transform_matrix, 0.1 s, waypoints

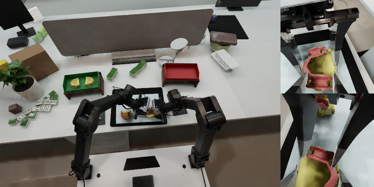R 305 -98 23, 3 83 -55, 100 -3 0, 58. L 309 -68 45, -22 -76 -61, -96 27 1, 36. Camera -86 -1 887, 53 -3 -84, -9 -100 -2
right matrix: 0.014 0.999 0.029 0.305 0.553 -0.032 0.833 -0.098 0.833 0.005 -0.553 0.023; gripper: 0.058
left matrix: -0.158 -0.962 -0.222 0.309 -0.588 0.272 -0.762 -0.068 0.793 0.010 -0.609 0.045; gripper: 0.036

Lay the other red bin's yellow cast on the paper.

right matrix: 0.032 0.999 0.037 0.305 0.602 -0.049 0.797 -0.096 0.798 -0.003 -0.602 0.027; gripper: 0.056
left matrix: -0.148 -0.964 -0.219 0.308 -0.609 0.263 -0.748 -0.066 0.779 0.023 -0.626 0.062; gripper: 0.031
